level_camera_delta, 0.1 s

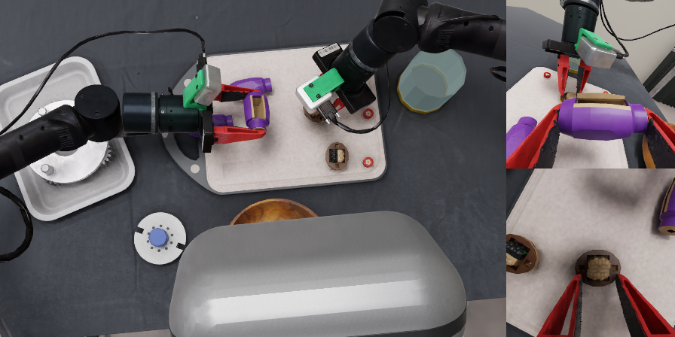R 119 998 285, -35 91 -23, -56 0 83, 32. L 2 926 243, 99 16 3, 9 -38 -92, 67. Camera 1038, 0 99 17, 100 0 0

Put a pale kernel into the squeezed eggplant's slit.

R501497501500500500502 L500500500500500500459
